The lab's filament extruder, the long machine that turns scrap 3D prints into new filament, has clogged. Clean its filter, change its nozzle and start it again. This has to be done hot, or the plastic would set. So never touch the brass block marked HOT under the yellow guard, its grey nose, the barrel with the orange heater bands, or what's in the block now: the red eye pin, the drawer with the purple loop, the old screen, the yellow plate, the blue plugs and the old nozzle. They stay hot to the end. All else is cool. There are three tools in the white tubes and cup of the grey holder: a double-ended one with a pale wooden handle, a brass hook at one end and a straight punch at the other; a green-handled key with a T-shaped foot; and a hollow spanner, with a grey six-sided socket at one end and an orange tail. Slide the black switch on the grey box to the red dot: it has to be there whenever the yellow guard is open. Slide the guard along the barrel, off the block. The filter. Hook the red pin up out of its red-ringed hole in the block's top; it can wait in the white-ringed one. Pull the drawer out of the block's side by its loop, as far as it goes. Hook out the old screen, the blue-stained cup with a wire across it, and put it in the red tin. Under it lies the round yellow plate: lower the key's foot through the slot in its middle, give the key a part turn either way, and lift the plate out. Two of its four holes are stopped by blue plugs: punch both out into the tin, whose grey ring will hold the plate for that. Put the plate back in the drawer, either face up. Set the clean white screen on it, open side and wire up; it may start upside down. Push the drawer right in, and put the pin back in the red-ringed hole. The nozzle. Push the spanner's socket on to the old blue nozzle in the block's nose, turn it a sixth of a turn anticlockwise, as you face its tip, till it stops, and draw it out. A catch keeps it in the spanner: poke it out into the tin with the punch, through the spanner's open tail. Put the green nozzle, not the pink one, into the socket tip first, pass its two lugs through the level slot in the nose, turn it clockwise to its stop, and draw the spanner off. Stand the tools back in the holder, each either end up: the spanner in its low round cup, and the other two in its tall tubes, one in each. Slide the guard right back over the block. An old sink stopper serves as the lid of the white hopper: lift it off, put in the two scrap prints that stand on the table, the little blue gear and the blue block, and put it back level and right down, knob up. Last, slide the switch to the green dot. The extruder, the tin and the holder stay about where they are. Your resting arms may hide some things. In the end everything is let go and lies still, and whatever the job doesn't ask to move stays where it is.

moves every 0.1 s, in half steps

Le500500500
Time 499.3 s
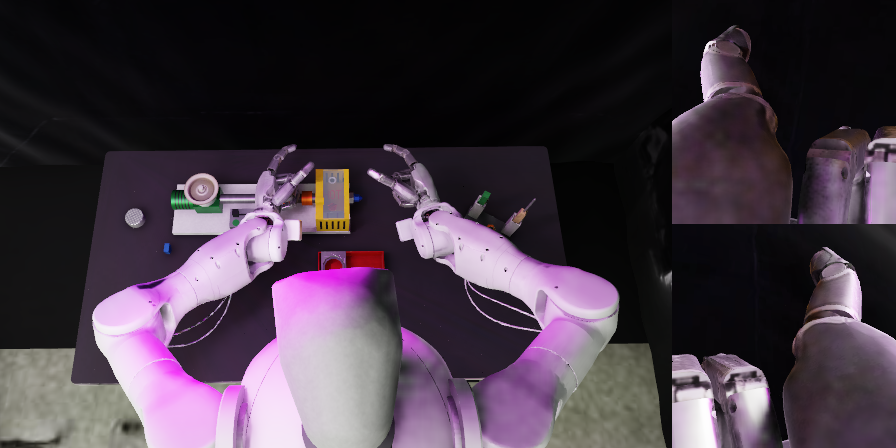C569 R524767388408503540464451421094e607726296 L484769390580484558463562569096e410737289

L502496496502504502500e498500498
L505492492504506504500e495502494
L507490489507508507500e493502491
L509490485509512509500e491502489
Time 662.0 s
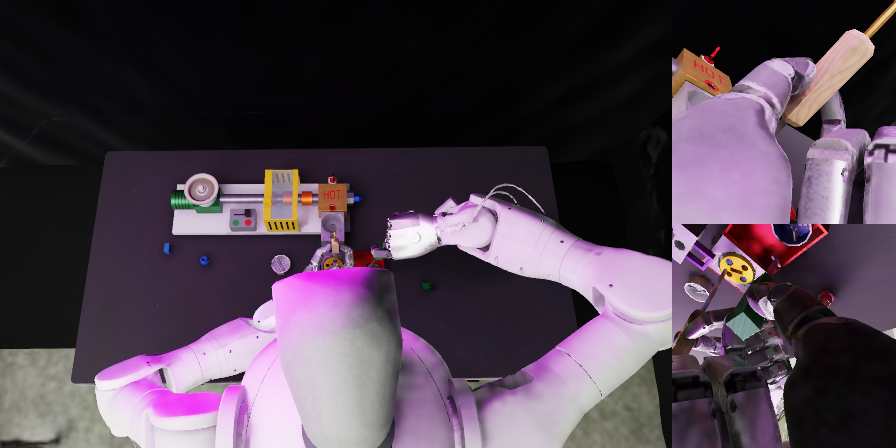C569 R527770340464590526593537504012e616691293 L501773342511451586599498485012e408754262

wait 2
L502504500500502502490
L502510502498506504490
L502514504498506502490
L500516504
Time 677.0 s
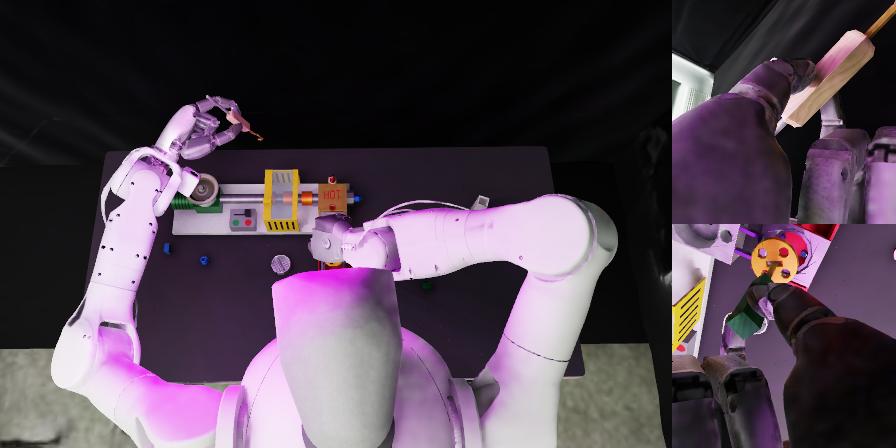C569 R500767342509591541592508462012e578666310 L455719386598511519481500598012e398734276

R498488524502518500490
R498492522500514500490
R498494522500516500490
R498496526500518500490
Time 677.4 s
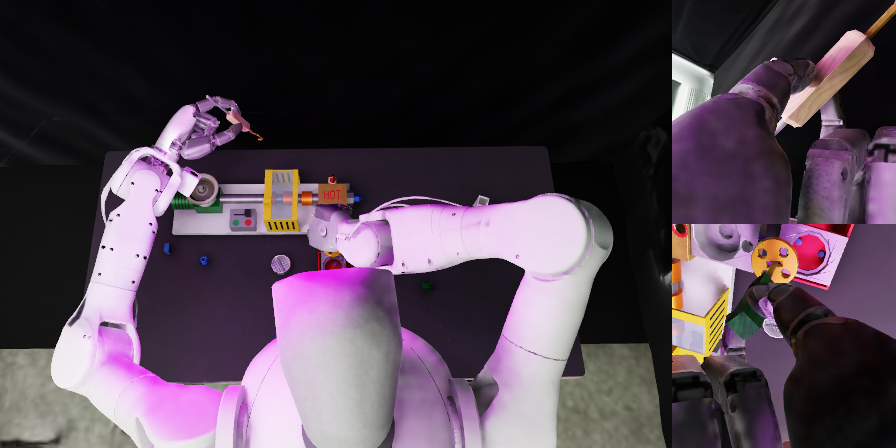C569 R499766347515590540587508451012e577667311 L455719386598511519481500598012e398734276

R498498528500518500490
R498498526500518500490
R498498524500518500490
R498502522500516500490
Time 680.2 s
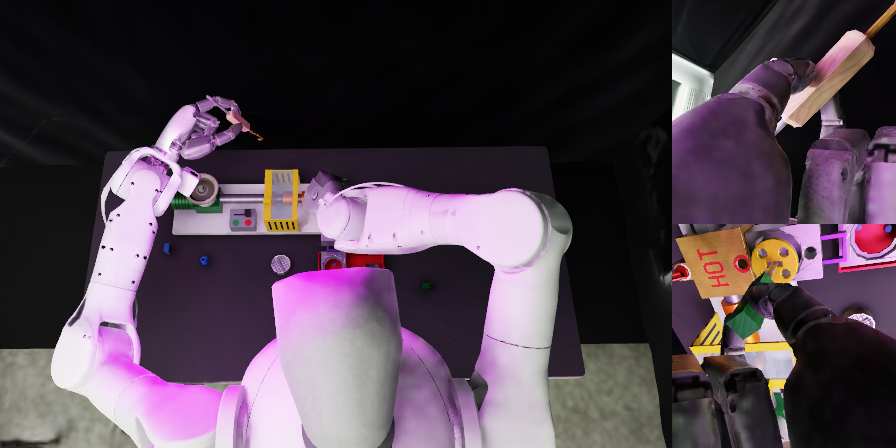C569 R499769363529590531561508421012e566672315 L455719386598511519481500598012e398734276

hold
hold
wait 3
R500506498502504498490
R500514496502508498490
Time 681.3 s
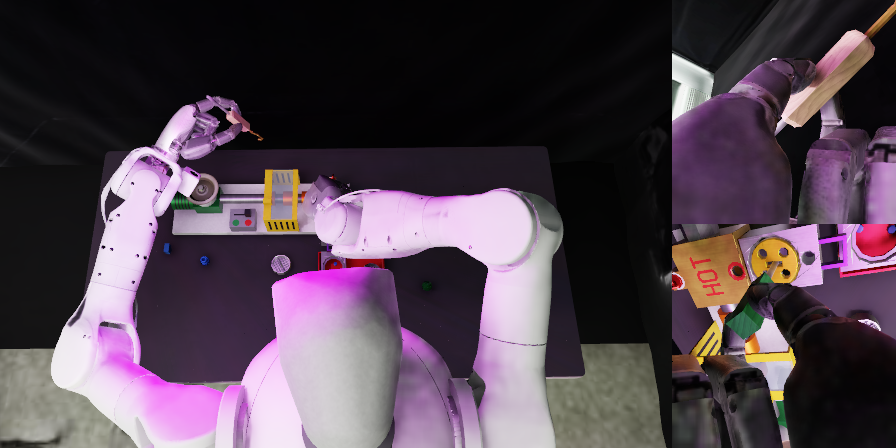C569 R499773363531590531558508419012e564675316 L455719386598511519481500598012e398734276

R500518500
R500518500
R500518500
R500518500
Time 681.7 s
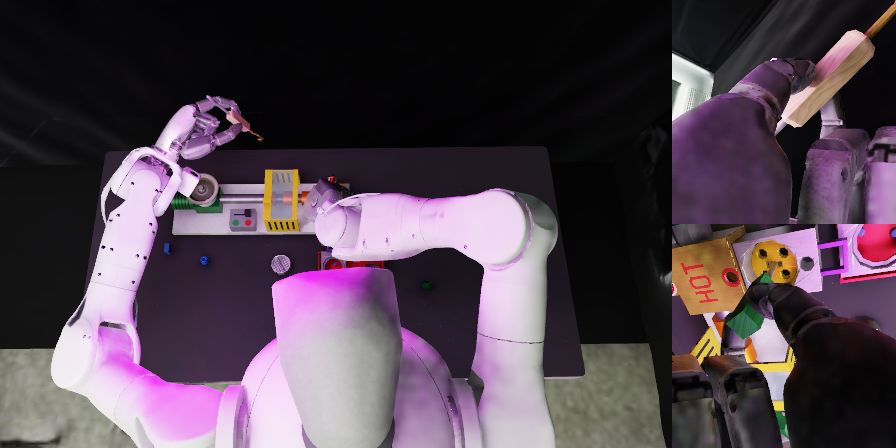C569 R499777363531590531558508419012e563677317 L455719386598511519481500598012e398734276

R500518500
R500518502
R500510502500490500490
R500502500500480500490
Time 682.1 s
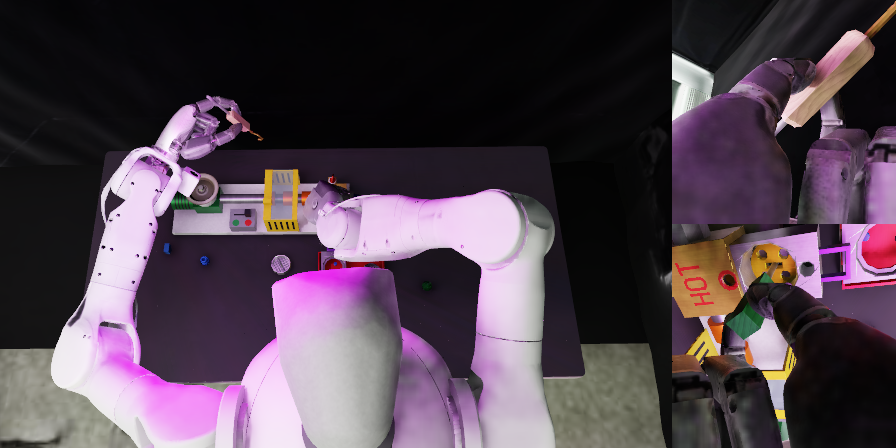C569 R499780363529590533562509422012e563679317 L455719386598511519481500598012e398734276

R500502498500472500490
R500502500500466500490
R500500500498464500490
R500500500498464500490
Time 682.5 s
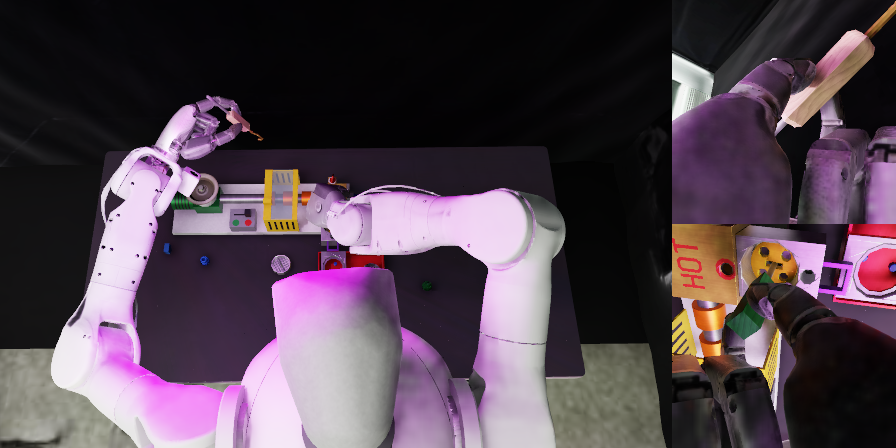C569 R498780363520590539580508440012e565677317 L455719386598511519481500598012e398734276

R502500500498462500490e520502500
R502500500498462500490e520504500
R500500502500464500490
R500500502500464498490
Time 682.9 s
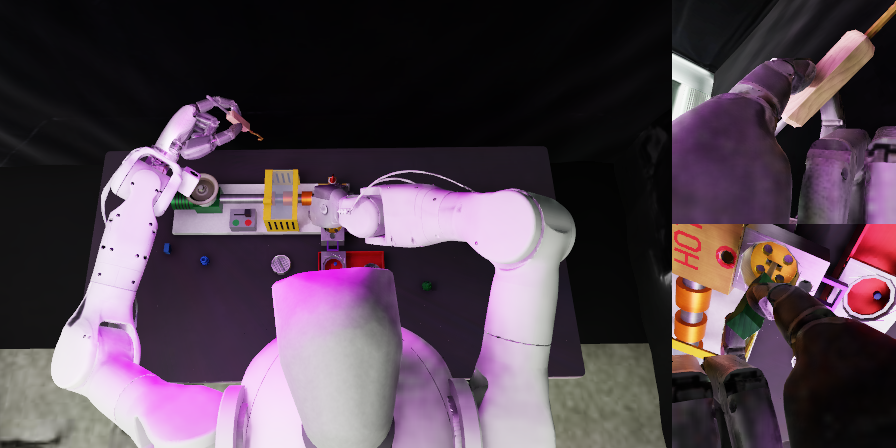C569 R498780364509590543594508465012e568677316 L455719386598511519481500598012e398734276

R500500500498464498490
R500500500498462500490
R500500502500464500490
R500500502500466500490
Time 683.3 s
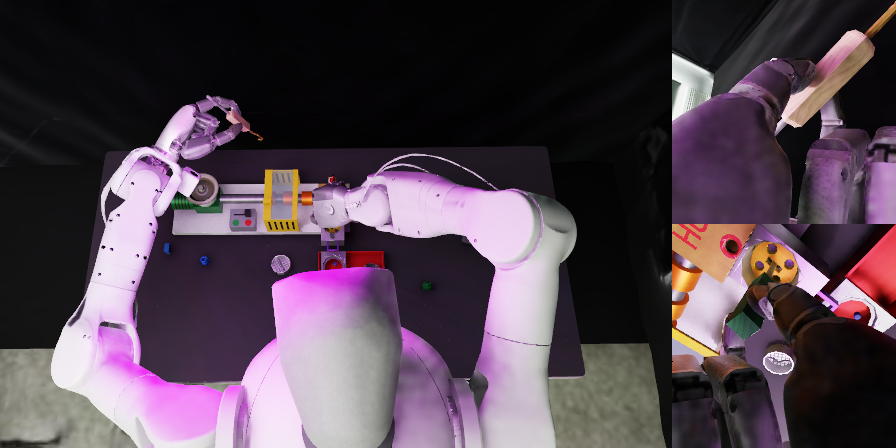C569 R498780364497590543599507492012e569677316 L455719386598511519481500598012e398734276

R500500500498472500490
R500500500498480500490
R500494500500490500490
R500490500
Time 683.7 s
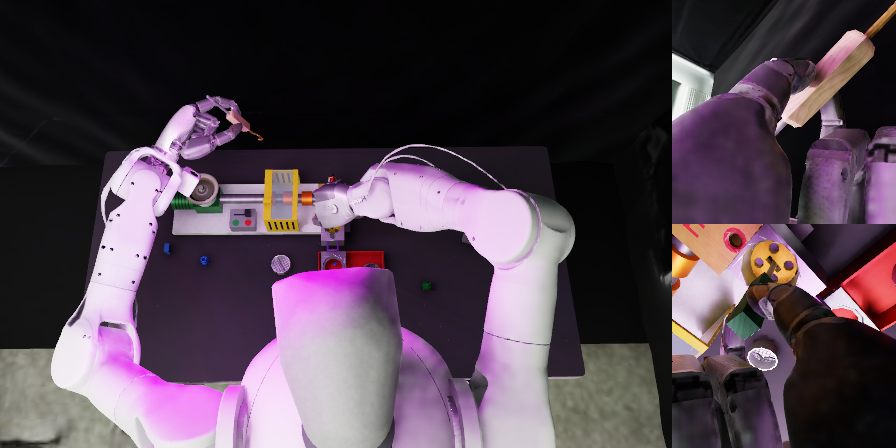C569 R498779364492590542600507504012e568678317 L455719386598511519481500598012e398734276

R500486500
R500486500
R500482500
R500478500
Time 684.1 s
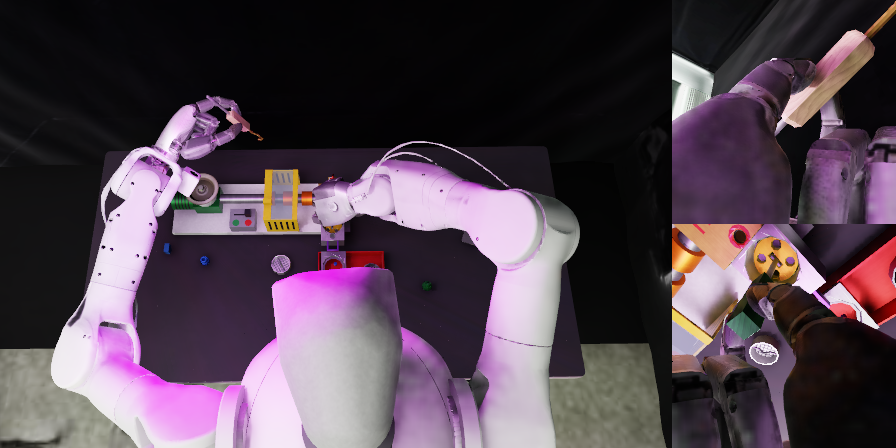C569 R498776364492590542600507504012e569675316 L455719386598511519481500598012e398734276

R500476500
R500474500
R500472500
R500472502
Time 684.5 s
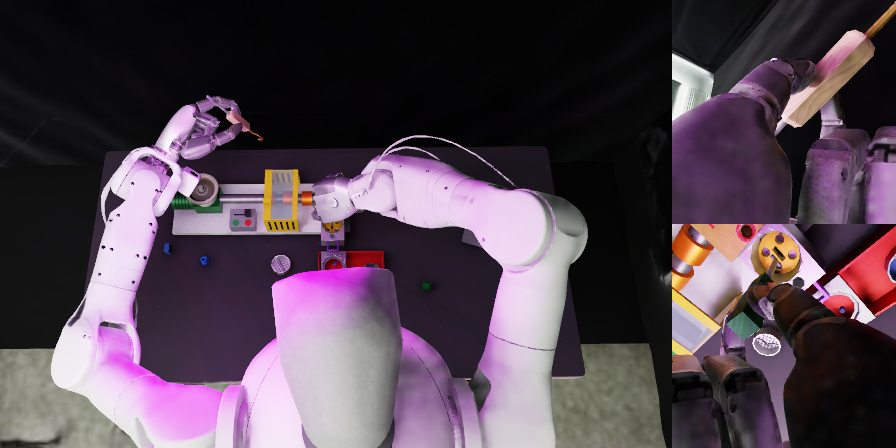C569 R498770364492590542600507504012e570672314 L455719386598511519481500598012e398734276

R500474502
R500476500
R500488500
hold
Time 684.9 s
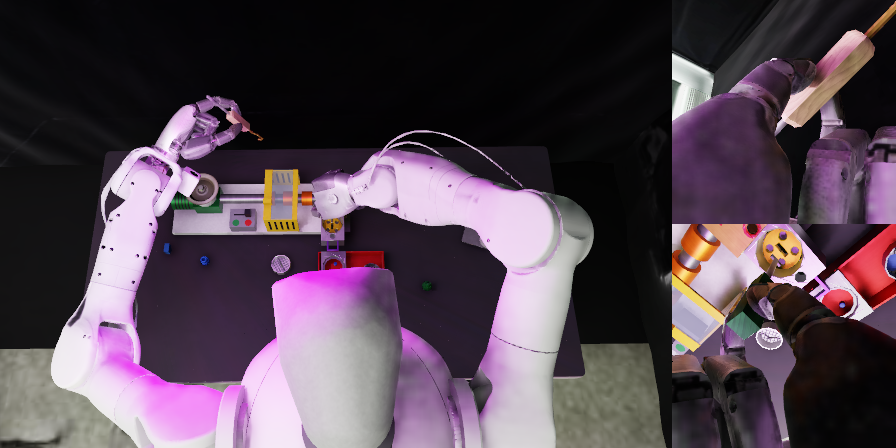C569 R498766364492590542600507504012e572670313 L455719386598511519481500598012e398734276

hold
hold
R522494506500504500490e514494495
R577476520500516500490e552482480
R632460531498528502490e589474461
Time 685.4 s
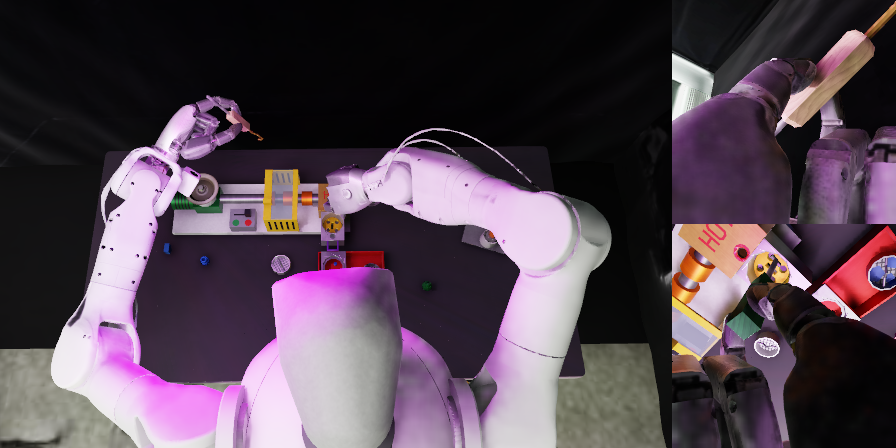C569 R510763367495591542600507496012e578668310 L455719386598511519481500598012e398734276

R651454524496534504490e607476446
R630462508496530506490e597484446
R582476499498520506490e564492459
R532490499500508504490e526496482
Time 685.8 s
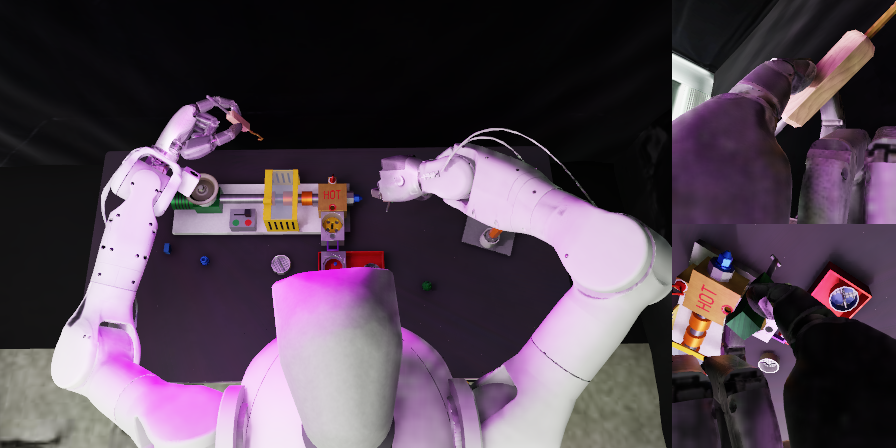C569 R532757368500592540597510479012e595665301 L455719386598511519481500598012e398734276

R506496500
hold
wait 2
R568502528502512500490e521506488
R725510568502534496490e569520459
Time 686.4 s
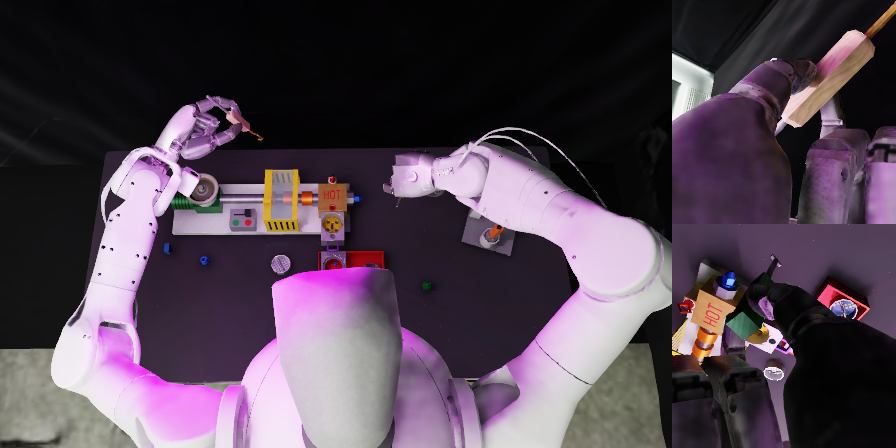C569 R546757373503591541595510471012e599666299 L455719386598511519481500598012e398734276

R842528558503548492490e599536436
R715522517500528496490e562524457
R625518492498516498490e534516473
R571508496500508498490e517508485
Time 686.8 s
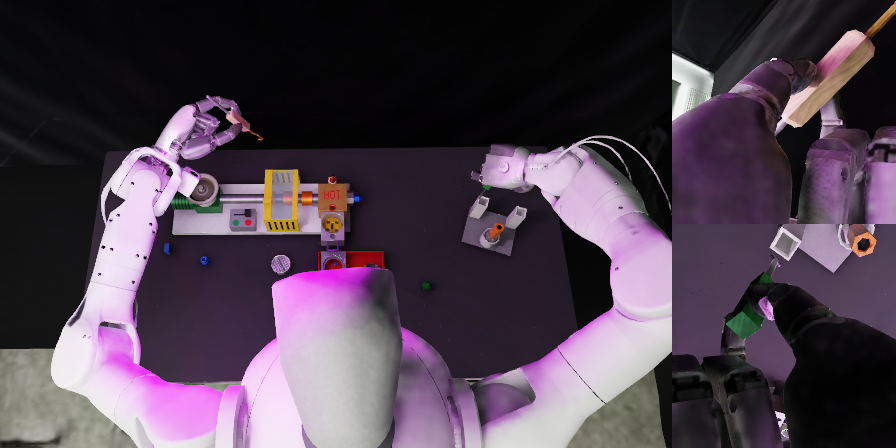C569 R588761377514591540588507453012e611670291 L455719386598511519481500598012e398734276

R525504494
R498498500
hold
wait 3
R500512500500498502490
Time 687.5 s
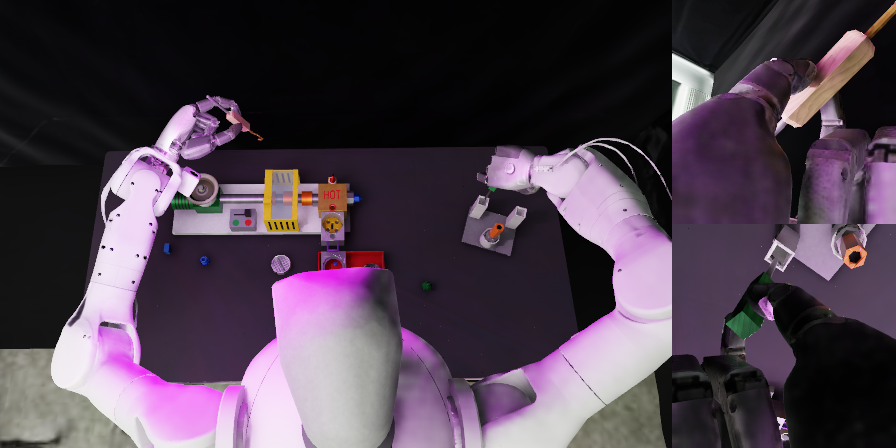C569 R590762377514591540588507453012e612671290 L455719386598511519481500598012e398734276

R500524500498494502490
R500520498
R498518498500494500490
R500524500500492500490e484504521
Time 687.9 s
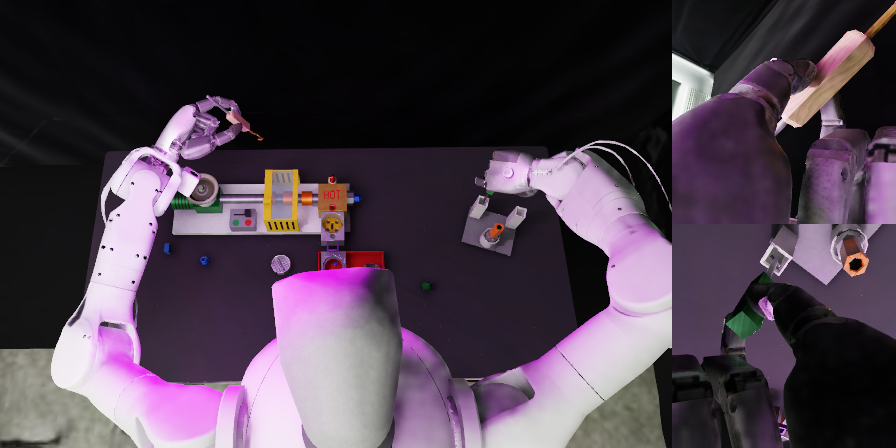C569 R590766377512591540590507457012e611673293 L455719386598511519481500598012e398734276

R500528502500492500490e482508525
R500528502500490500490
R500528500500490500490
R500528498500492500490
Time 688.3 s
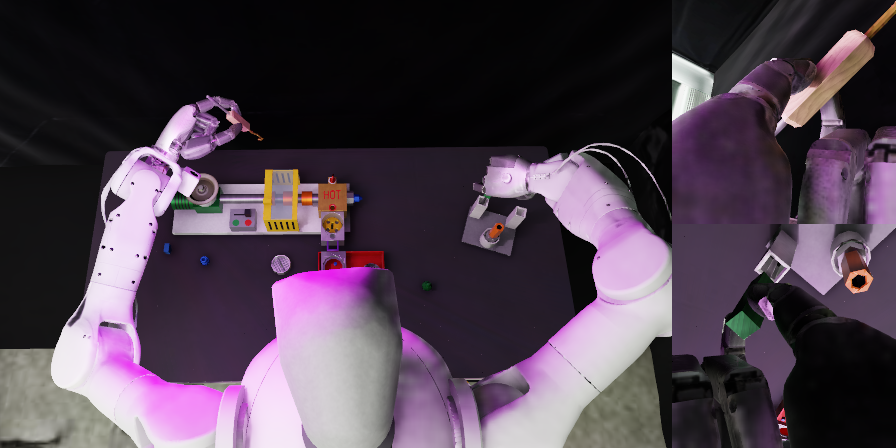C569 R590772377509591540593507463012e608676297 L455719386598511519481500598012e398734276

R500516500
R500514500500496500490
R500518500500494500490
R500520500500494500490
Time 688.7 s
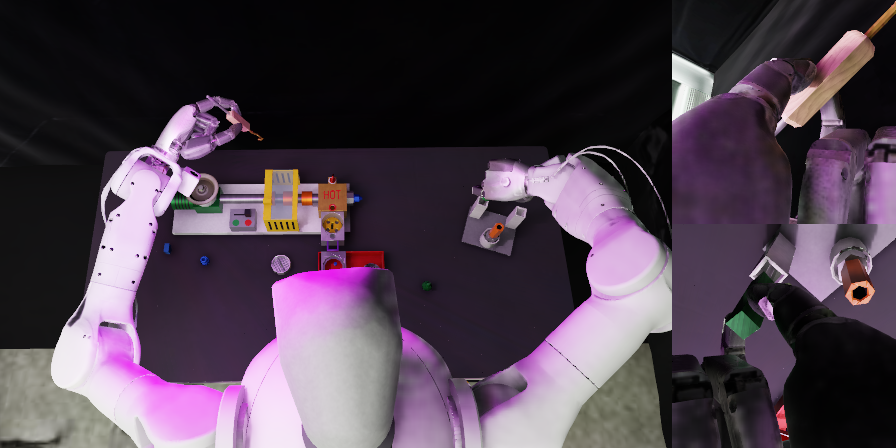C569 R590776377507591541594507467012e608678298 L455719386598511519481500598012e398734276

R500518500
R500516500500496500490
R500512500
R498510500
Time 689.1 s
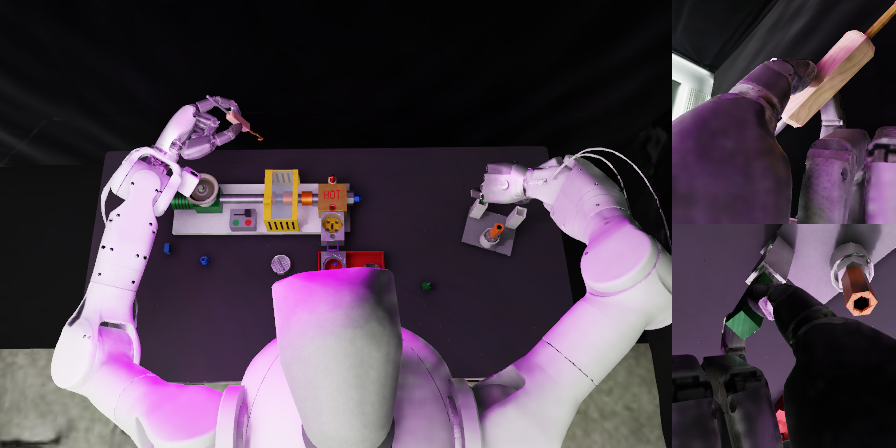C569 R590779377506591541595507469012e607681300 L455719386598511519481500598012e398734276

R498510500
R500510500e508516497
R500508500e510514495
R502508500
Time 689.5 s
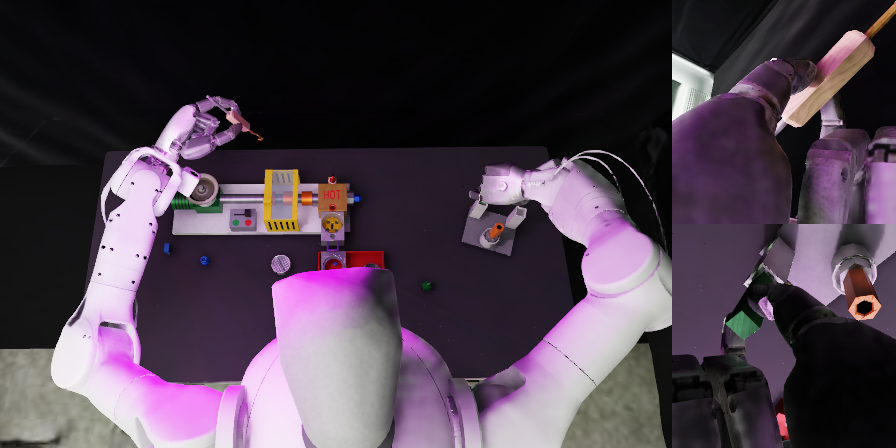C569 R590781377506591541595507469012e608683300 L455719386598511519481500598012e398734276

R502508500
R500508500
R500508500
R500506500
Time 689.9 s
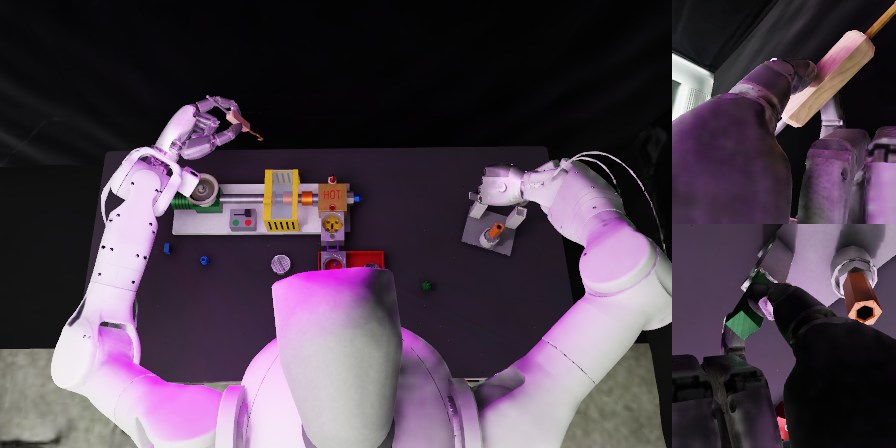C569 R590782377506591541595507469012e608684300 L455719386598511519481500598012e398734276

R500506500
R500506500
R500506500
R500506500e508512497
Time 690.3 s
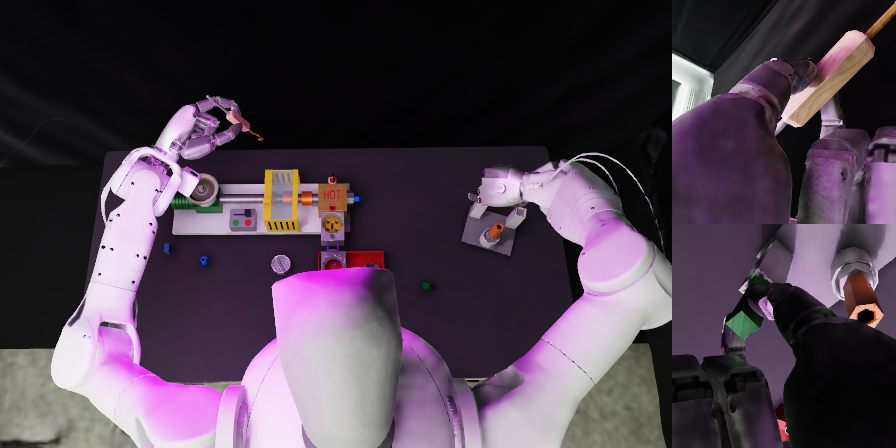C569 R590784377506591541595507469012e608684301 L455719386598511519481500598012e398734276

R500506500e508514495
R502508500
R502506500
R500504500
